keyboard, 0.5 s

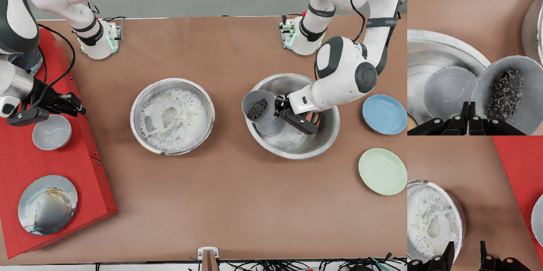R -422 731 336, 37 93 2, -93 37 -6, 37. L 270 822 371, -31 94 16, -85 -35 40, 5. Camera 1046, -1 95 33, 100 1 0

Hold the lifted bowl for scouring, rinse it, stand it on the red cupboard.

R> d126 r6 w26 x1 L> a108 f1 w11 q3 j1 x5
